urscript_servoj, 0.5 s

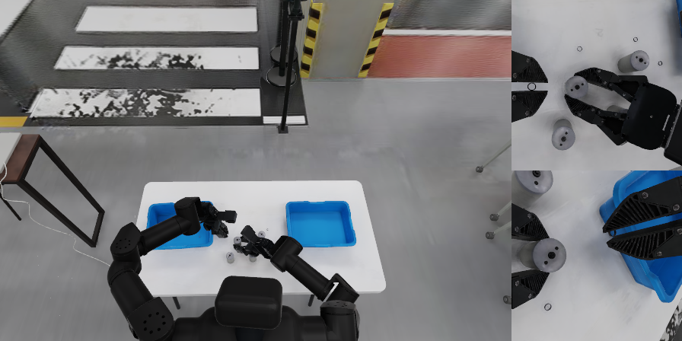R joints -25 -22 52 -92 -22 43 12, 460 54 33, 39 59 -70, 83 -56 0, 35. L joints -72 41 -92 -89 18 30 -56, 473 114 114, -6 -34 -94, -99 17 0, 11. Camera -91 -1 1458, 56 -2 -83, -1 -100 1
servoj([-0.4445, -0.3863, 0.9097, -1.6001, -0.3877, 0.7483, 0.2145]) # right
rq_move(172) # right
servoj([-1.2639, 0.7094, -1.6138, -1.5540, 0.3144, 0.5211, -0.9826]) # left
rq_move(228) # left

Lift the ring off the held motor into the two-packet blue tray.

servoj([-0.4451, -0.3864, 0.9103, -1.6004, -0.3875, 0.7502, 0.2121]) # right
rq_move(131) # right
servoj([-1.2180, 0.8008, -1.5718, -1.3900, 0.2438, 0.2844, -1.0636]) # left
rq_move(241) # left
